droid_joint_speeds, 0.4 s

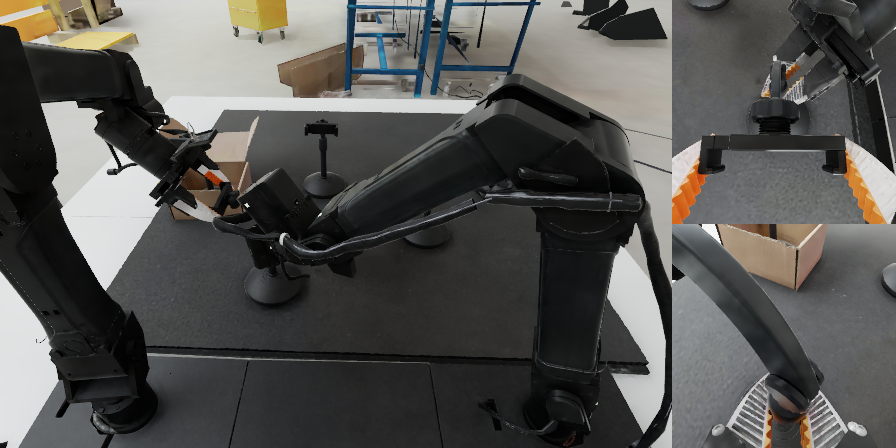R joints 71 107 61 6 27 20, 265 129 128, 69 44 -57, 54 -84 0, 16. L joints 8 93 74 -80 43 101, 267 199 204, -4 -70 -72, -100 3 2, 73. Camera -207 -4 561, 76 2 -65, 2 -100 0

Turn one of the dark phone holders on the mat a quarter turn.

[0.00, 0.02, -0.02, 0.03, 0.00, -0.01, 0.88, 0.00, 0.00, -0.05, 0.04, 0.00, 0.00, 0.36]
